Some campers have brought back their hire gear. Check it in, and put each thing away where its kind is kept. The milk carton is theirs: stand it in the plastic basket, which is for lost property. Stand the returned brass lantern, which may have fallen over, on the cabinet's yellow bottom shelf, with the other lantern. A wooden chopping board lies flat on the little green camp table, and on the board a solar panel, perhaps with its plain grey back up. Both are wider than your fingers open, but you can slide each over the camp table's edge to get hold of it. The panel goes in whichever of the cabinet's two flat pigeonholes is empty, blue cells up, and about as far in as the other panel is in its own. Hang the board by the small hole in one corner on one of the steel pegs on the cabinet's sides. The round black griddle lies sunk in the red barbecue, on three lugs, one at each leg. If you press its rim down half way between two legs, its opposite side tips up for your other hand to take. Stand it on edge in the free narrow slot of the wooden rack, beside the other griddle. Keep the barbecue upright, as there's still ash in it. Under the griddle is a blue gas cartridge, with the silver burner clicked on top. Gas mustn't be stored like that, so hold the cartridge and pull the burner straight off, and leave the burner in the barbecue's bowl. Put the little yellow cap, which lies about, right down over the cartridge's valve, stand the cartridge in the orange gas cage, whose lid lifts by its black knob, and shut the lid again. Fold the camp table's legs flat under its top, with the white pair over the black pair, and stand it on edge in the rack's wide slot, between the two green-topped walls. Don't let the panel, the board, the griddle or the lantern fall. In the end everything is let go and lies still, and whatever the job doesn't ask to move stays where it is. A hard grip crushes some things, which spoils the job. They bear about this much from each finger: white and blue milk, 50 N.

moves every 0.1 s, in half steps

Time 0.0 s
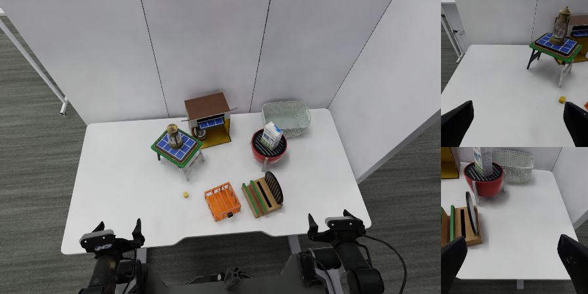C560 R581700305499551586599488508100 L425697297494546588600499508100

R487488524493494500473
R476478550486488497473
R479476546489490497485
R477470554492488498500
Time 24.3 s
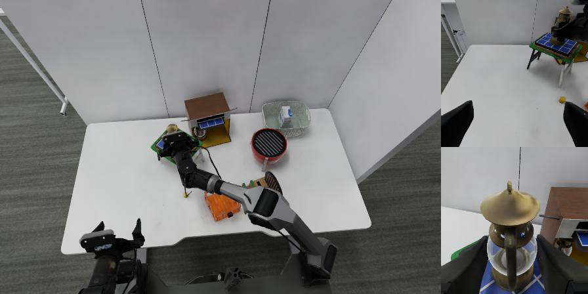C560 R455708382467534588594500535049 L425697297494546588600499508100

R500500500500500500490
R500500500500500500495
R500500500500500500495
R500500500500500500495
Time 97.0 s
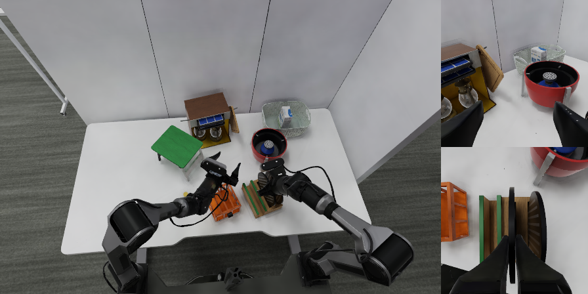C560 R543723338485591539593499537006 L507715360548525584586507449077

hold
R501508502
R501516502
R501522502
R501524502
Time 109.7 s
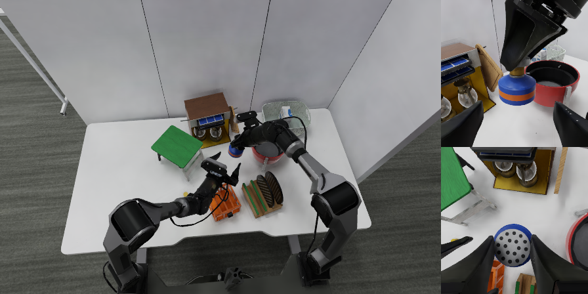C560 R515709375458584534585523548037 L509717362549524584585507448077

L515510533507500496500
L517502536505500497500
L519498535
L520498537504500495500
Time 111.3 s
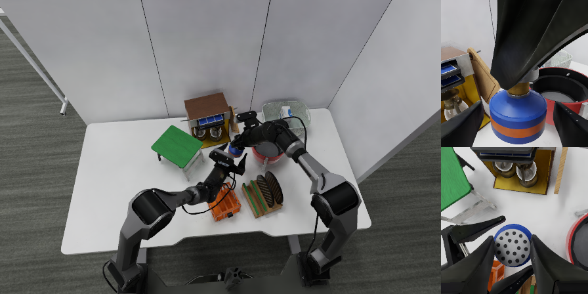C560 R515709375458584534585523548037 L515719373549520585586507449077

L502498503498500501460
L502498503500500500460
L501500502500500500460
L500500500500500500460
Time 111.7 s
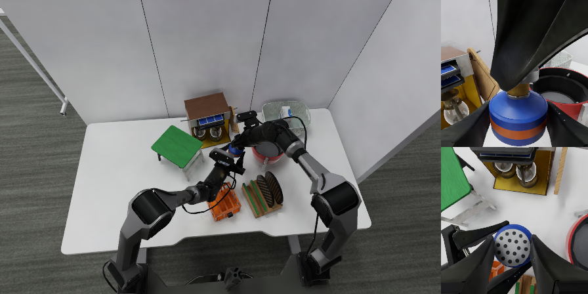C560 R515709375458584535585523548037 L515719374549521585586506449058

L500500500500500500460
L500500500501500502460
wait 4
R504492502
R507484503
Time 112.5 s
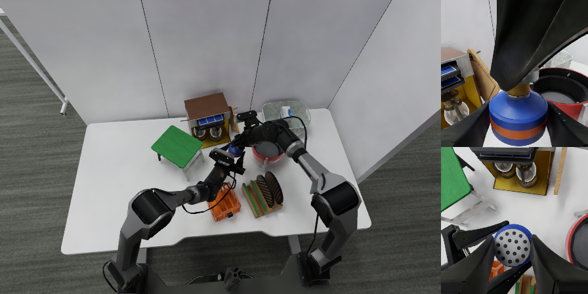C560 R515708376458584535585523548037 L515718374549520585586507449058

R508476505
R508470505 L499504498
R510456505 L498510497
R511444507 L498516497
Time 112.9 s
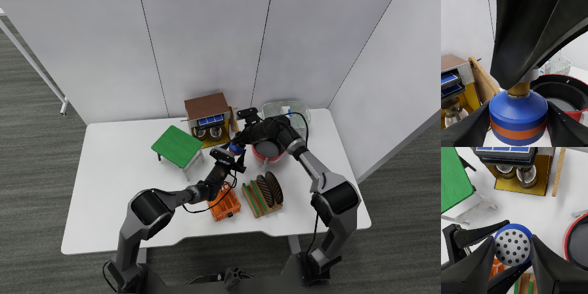C560 R516705376459585533584522549037 L516715374549517585586507449058

R509452506 L496522498494500501490
R509462506 L495528496493500504490
R506468506503504505490 L493532497491500505490
R504470507503504505490 L493534497491500505490
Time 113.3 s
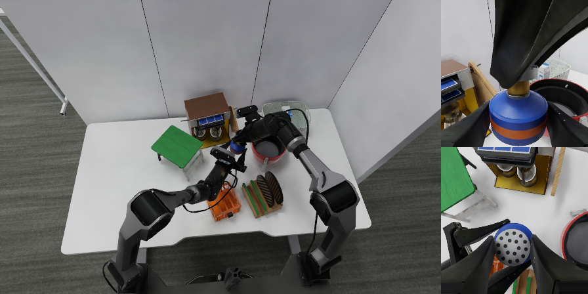C560 R516703376459586531584522549037 L516714374550515585586507449058

R504470507503504505490 L492534498491498505490
R505470509503506505490 L492532498491498505490
R504472507506506506490 L492530498491500505490
R502474508506504506490 L492532498491500505490
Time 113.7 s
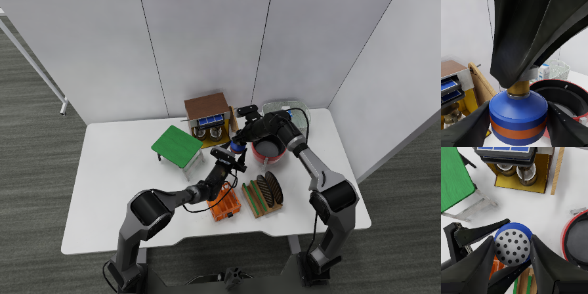C560 R516703376460586530585522548037 L516713374550514585585507449058

R502478508505502504490 L492534498491498505490
R502478508507502503490 L492534498491498505490
R501482506507502503490 L492534498490498506490
R500486504505502504490 L492536498490500506490
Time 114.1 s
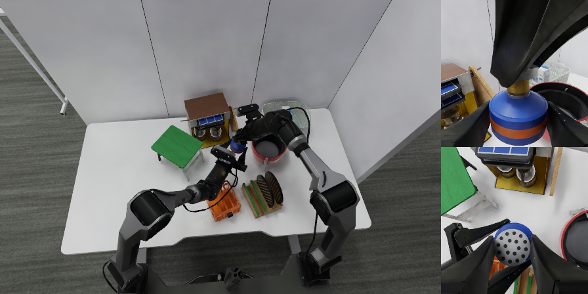C560 R517702376459586531585523548037 L516712375550513586585508449058

R500490504 L491538496489500505490
R500494504 L491542496487498506490
R499496503 L491544496487498506490
R499498503 L491546496487498506490
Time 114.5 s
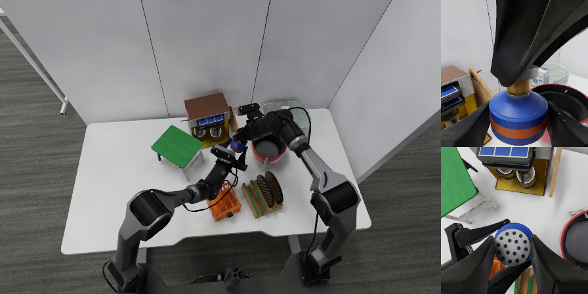C560 R517701376459585532585523548037 L517711375550512586585508449058

R499498503 L491546496487498506490
L491546496487498506490
L491546496487498506490
L491548496485498507490
L493544497485498507490
L493538497485498507490
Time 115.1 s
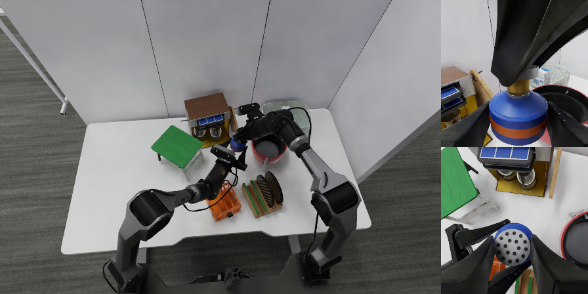C560 R517700376458585533585523548037 L516710375550512586586508449058

R501498502 L493540497485500507490
R501496502 L494544494485500507490
R501494502 L494544494485500507490
R502490503 L494544494485500507490
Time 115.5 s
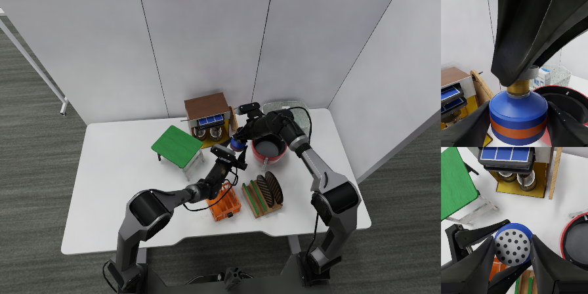C560 R517699377458584533585523548037 L516709375550511586586508449058

R503490501 L494544494485500507490
R503490501 L494548494485500507490
R503494501 L494552494484500508490
R501496502 L493554492484500508490
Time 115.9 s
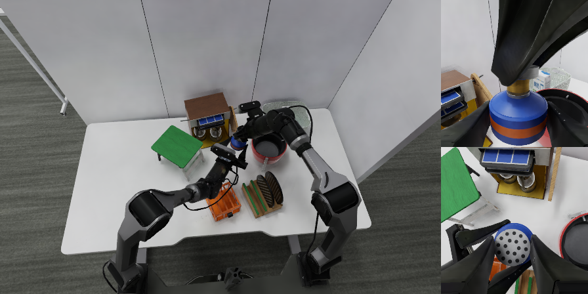C560 R517698377458584533585523548037 L516708375550510586586508449058

L493556492484500508490
L493558492484500508490
L493558492484500508490
L493560492484500508490
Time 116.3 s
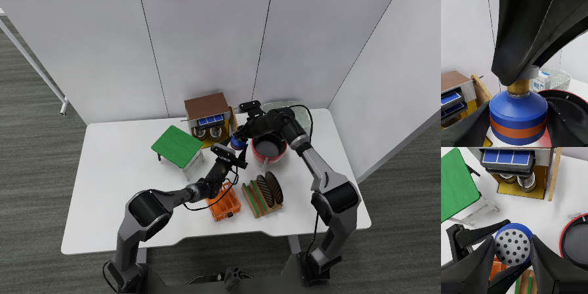C560 R517698377458584533584523548037 L516708375550510586586507449058

L493560492484500508490
L493560492482500509490
L493560492483500510490
L493560492483500510490
